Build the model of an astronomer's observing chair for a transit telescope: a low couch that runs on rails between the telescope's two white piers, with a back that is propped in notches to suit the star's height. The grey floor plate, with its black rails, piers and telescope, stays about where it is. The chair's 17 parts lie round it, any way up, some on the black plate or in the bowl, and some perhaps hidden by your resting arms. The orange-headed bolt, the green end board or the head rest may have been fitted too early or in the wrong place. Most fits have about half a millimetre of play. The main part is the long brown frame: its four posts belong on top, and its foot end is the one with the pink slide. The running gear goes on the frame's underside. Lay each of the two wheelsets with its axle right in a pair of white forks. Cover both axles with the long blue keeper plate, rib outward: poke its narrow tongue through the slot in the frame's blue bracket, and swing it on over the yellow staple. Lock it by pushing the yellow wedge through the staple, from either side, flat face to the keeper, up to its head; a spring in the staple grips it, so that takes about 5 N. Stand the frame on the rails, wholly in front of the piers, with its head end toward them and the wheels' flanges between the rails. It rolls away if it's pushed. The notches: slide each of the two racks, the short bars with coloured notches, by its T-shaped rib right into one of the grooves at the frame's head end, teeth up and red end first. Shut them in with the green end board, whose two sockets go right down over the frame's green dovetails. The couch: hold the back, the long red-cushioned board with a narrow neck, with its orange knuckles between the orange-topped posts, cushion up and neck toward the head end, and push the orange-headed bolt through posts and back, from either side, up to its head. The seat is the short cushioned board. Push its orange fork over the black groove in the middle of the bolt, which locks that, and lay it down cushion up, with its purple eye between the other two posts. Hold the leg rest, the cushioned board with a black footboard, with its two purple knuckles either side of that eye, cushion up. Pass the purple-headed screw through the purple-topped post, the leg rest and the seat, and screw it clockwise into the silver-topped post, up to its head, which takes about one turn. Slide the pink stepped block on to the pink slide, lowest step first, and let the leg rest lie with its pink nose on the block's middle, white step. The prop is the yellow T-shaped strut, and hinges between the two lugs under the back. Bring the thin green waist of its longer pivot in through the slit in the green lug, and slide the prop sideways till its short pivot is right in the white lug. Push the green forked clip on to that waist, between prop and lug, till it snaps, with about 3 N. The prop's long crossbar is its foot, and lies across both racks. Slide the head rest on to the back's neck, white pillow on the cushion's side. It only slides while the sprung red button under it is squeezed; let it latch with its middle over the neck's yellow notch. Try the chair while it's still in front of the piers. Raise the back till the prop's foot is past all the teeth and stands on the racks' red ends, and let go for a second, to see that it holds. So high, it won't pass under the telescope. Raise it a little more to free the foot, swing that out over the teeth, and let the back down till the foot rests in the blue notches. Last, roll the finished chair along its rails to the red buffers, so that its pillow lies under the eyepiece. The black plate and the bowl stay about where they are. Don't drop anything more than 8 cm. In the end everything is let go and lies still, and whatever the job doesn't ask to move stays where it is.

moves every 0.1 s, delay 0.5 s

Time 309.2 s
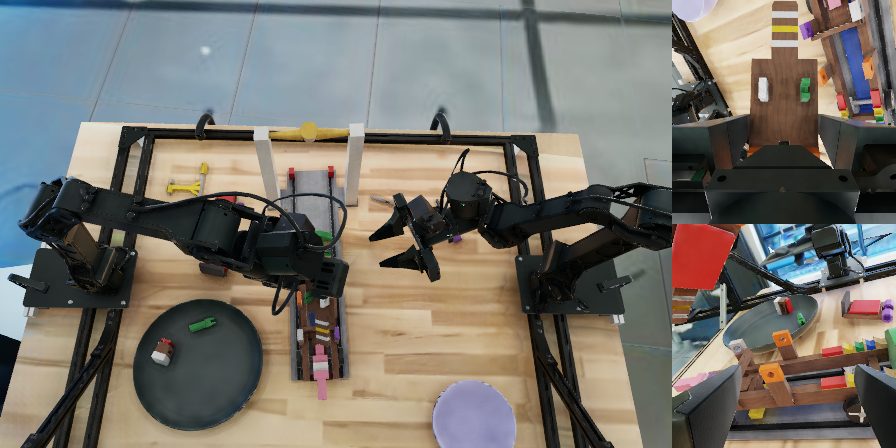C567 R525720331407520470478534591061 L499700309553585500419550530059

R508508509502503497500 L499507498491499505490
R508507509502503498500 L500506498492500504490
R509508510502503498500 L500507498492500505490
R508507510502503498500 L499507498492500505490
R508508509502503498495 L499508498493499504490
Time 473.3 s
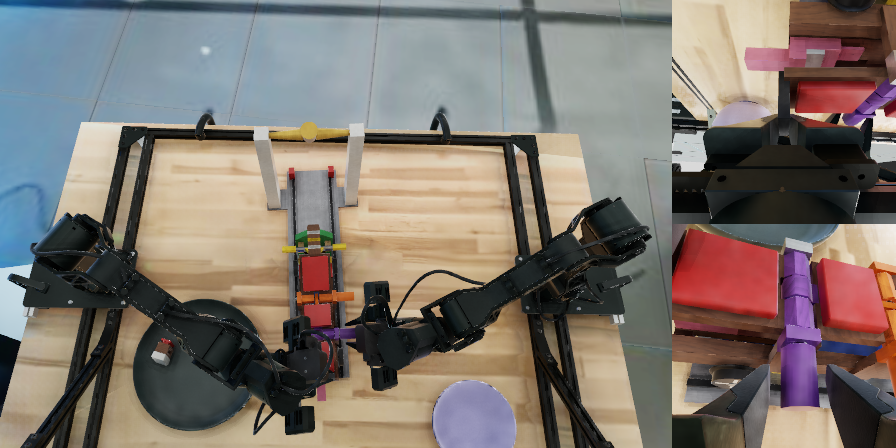C567 R512736295427566519494467594030 L503730276571570500495505600008

R500501501520501501500
R501500501520501501500
R500500500520501502500
R501501501520500501500
R500499501520501501500
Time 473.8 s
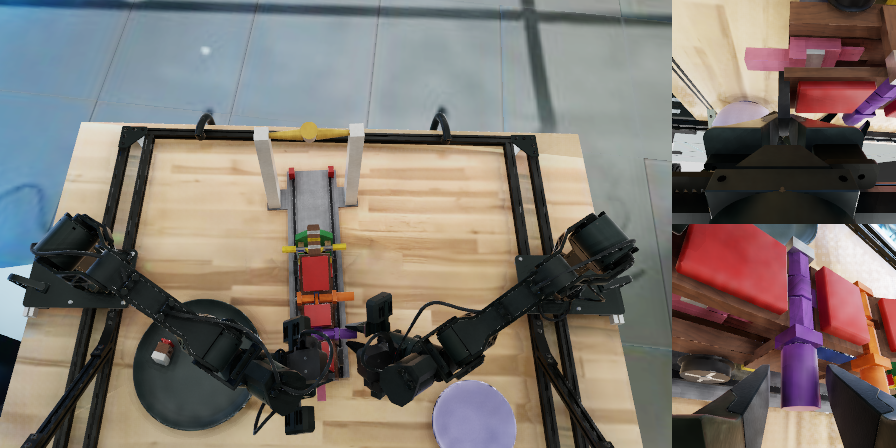C567 R511737295426554539495437577030 L503730276571570500495505600008

R500500501520501501500
R500501501520501501500
R500500500512500501495
R501501501504500500495
R501501500500500500494
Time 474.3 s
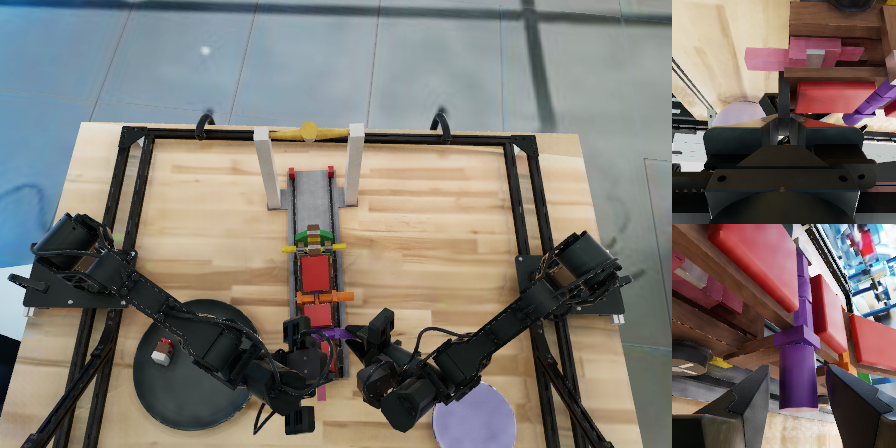C567 R511737296425536556496414551030 L503730276571570500495505600008

R501501500500500500494
R500500500500500500494
R500500501500500500494
R500500500500500500494
R500501500500500500494
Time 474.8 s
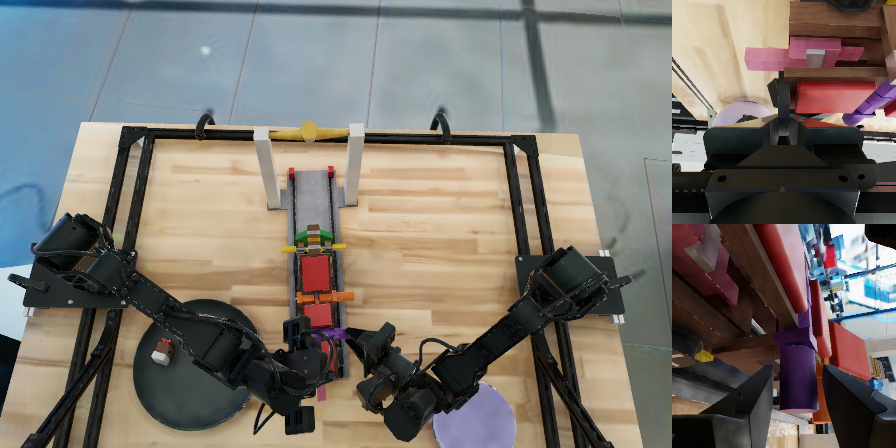C567 R511737296425525561497406535025 L503730276571570500495505600008

R500500500500500500495
R500500500500500500495
R500500500500500500507
hold
hold
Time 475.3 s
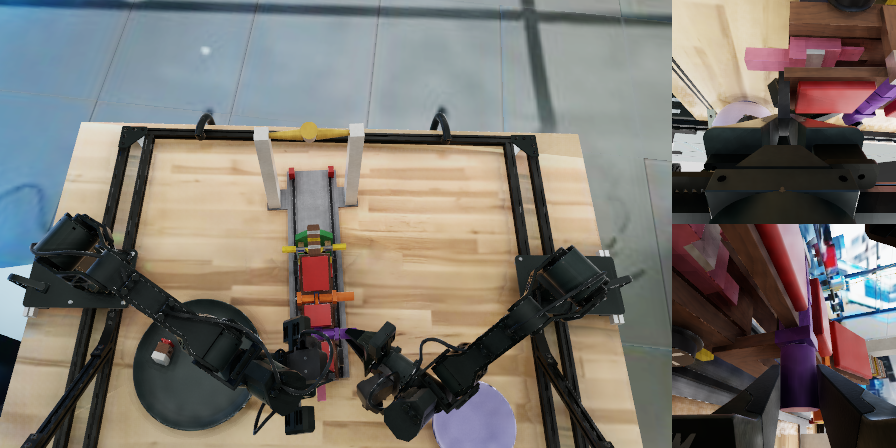C567 R511737296425525561497406535019 L503730276571570500495505600008

hold
hold
hold
hold
R500501500492500500500
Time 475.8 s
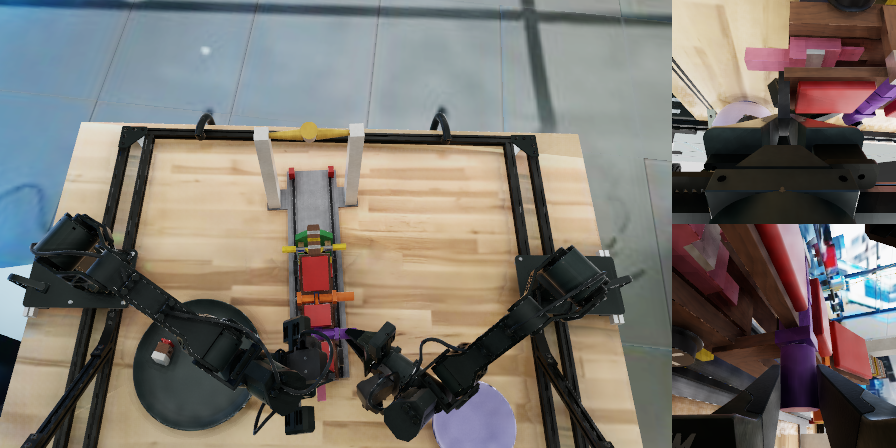C567 R511737296425525561497406535019 L503730276571570500495505600008

R500500499484500499500
R500500500479500499500
R500500500479499499500
R500501500480499498500
R500500500480500498500
R500500500479500499500
R500501500479499499500
R500501500480499499500
R499500500480499498500
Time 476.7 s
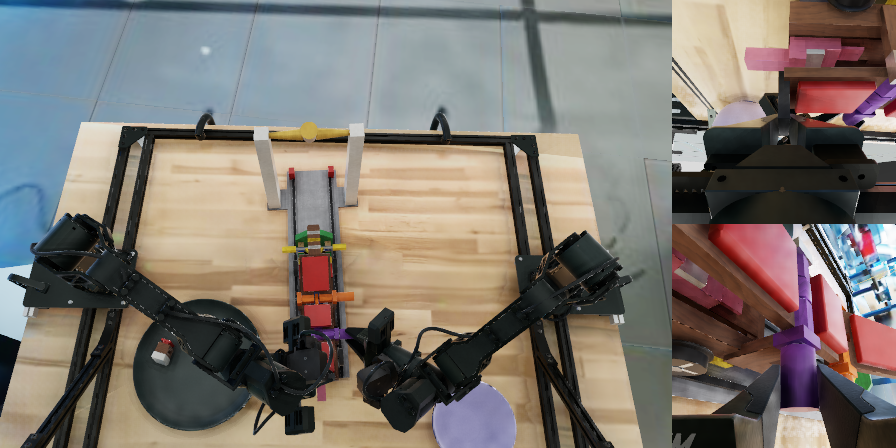C567 R511737296425544550496422562019 L503730276571570500495505600008

R500501500480499498500
R500500499479500499500
R501501500479500499500
R500500500480500499500
R500501499480499498500
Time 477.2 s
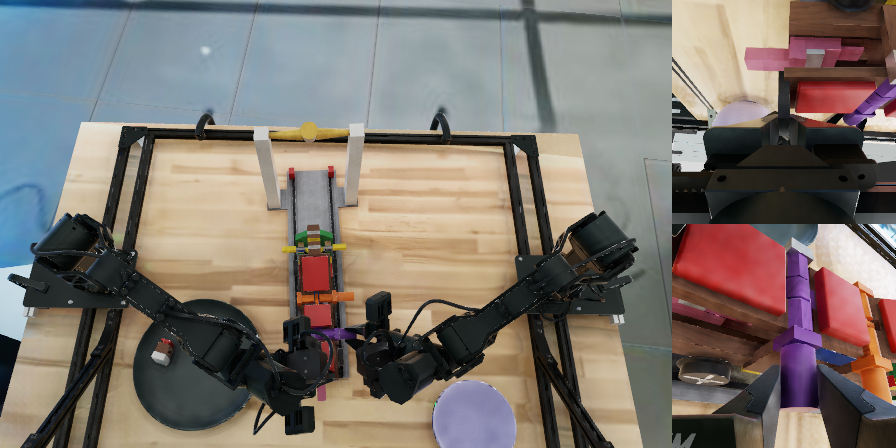C567 R511736295426560531495449586019 L503730276571570500495505600008

R500500499480499498500
R501501500479499498500
R500500500479499499500
R500500500480499499500
R501500500480500498500
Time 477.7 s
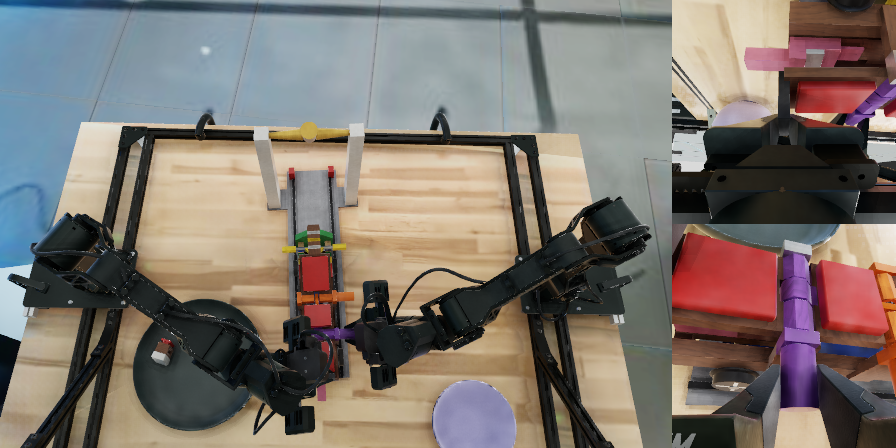C567 R511736295427568508494482598019 L503730276571570500495505600008

R501500500480500498500
R500500500479499499500
R501501499479499499500
R501501500480500498500
R500501500480500498500
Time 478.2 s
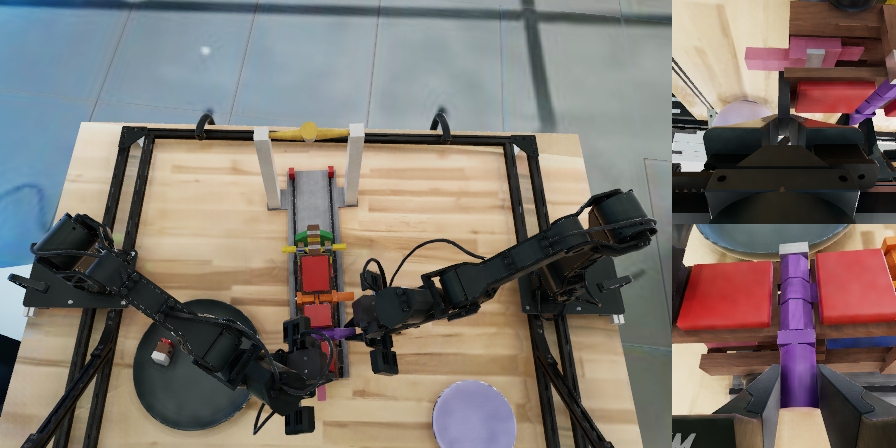C567 R511736295429568483494518598019 L503730276571570500495505600008

R501501500479499498500
R501500500479499499500
R501501500480499499500
R500500500488499499500
R500501500496500499500
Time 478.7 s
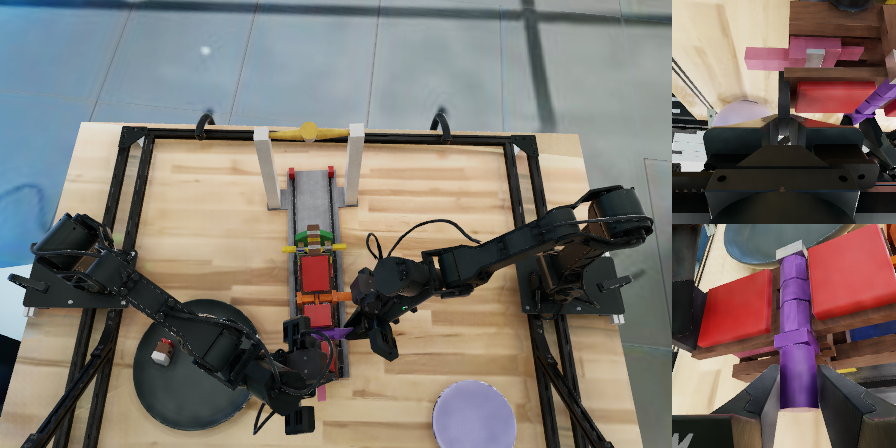C567 R511735295430559460495551586020 L503730276571570500495505600008

hold
hold
hold
hold
hold
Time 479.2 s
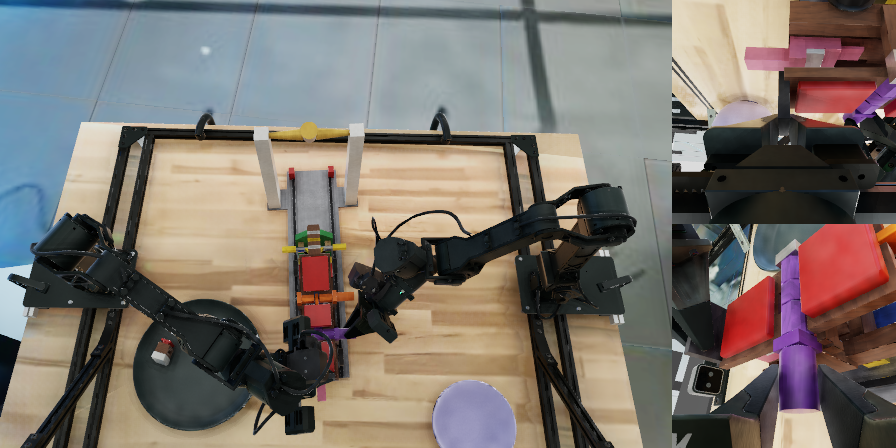C567 R511735295431548446496572569020 L503730276571570500495505600008

hold
hold
L500498500
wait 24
R500501501500500500514
R500500500500500500511
R501500499500500500507
hold
hold
hold
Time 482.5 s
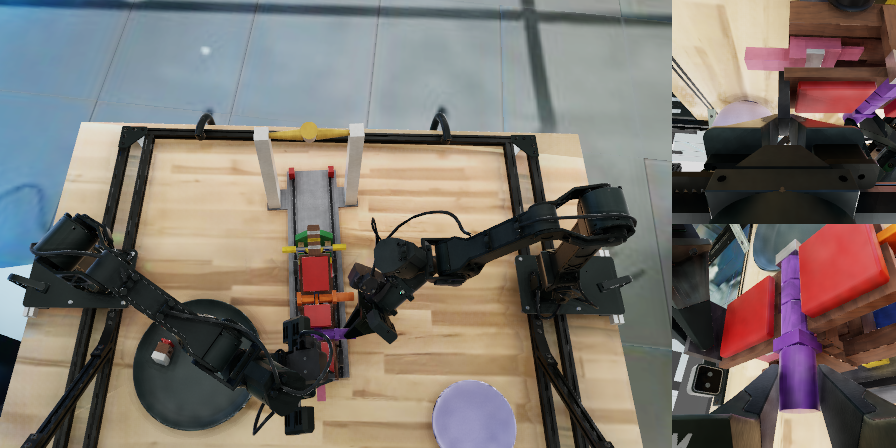C567 R511735295430548446496572569023 L503730276571570500495505600008

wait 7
R502498502 L500502499502500501494
R504497504 L501502500504500501494
R505497504 L500503500504500501494
R505498504 L500502499503500500494
R505498504 L500502498503500500494
R505498503 L500503499503500500494
